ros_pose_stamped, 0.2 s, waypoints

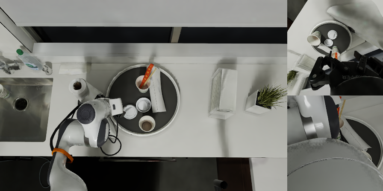R 619 -59 293, 36 -12 -93, 50 86 8, 88. Camera 359 -236 1389, 28 4 -96, 12 -99 0
pose: {position: {x: 0.6194, y: -0.0588, z: 0.2934}, orientation: {x: 0.260, y: 0.946, z: -0.013, w: 0.192}}
gripper: {position: 0.0880}

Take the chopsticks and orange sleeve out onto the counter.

pose: {position: {x: 0.7060, y: -0.1088, z: 0.2634}, orientation: {x: 0.313, y: 0.909, z: -0.068, w: 0.269}}
